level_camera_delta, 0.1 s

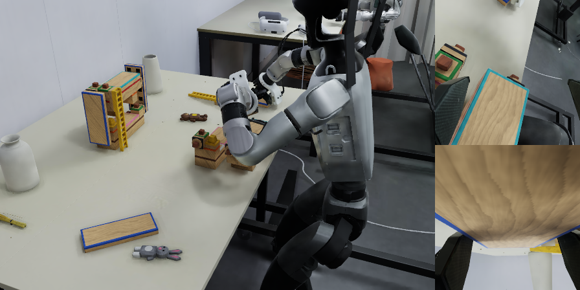R 119 620 1460, -55 76 34, -53 -1 -85, 63. L 108 500 1109, 33 49 81, 90 -43 -10, 81. Camera 638, 0 49 87, 100 0 0

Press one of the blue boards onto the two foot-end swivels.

R500459478486492507460 L500502506498503499501
